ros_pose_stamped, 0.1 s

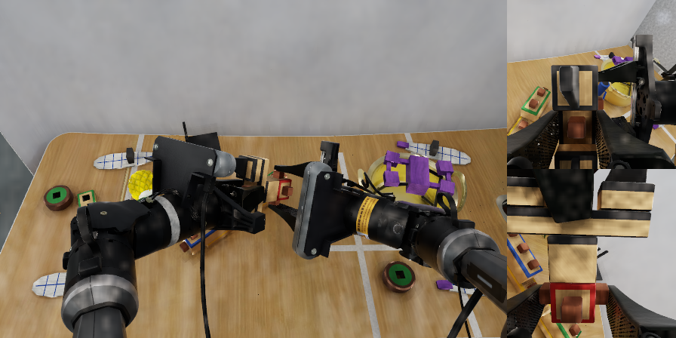R 290 3 162, 54 76 -36, 68 -14 72, 54. L 255 54 205, 60 -65 -46, -54 -76 37, 31. Camera -51 43 661, 60 0 -80, 0 -100 0
right_pose: {position: {x: 0.2897, y: 0.0029, z: 0.1624}, orientation: {x: -0.503, y: -0.655, z: -0.563, w: 0.021}}
right_gripper: {position: 0.0537}
left_pose: {position: {x: 0.2554, y: 0.0538, z: 0.2054}, orientation: {x: 0.839, y: -0.169, z: 0.417, w: 0.306}}
left_gripper: {position: 0.0308}

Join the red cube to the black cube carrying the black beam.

right_pose: {position: {x: 0.2892, y: 0.0037, z: 0.1629}, orientation: {x: -0.512, y: -0.652, z: -0.559, w: 0.016}}
right_gripper: {position: 0.0408}
left_pose: {position: {x: 0.2553, y: 0.0538, z: 0.2060}, orientation: {x: 0.838, y: -0.169, z: 0.418, w: 0.306}}
left_gripper: {position: 0.0500}
